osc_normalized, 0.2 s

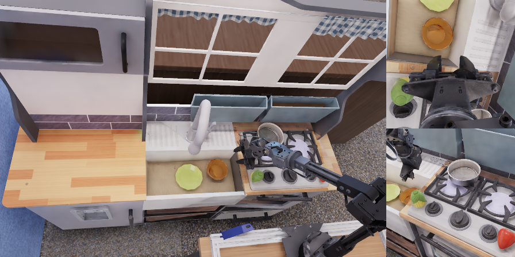R 305 178 50, 27 19 -94, 93 21 31, 29. Camera -11 497 814, 47 -19 -86, -8 -98 18

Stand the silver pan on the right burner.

[0.031, -0.106, 0.027, -0.034, 0.056, -0.215, -0.08]
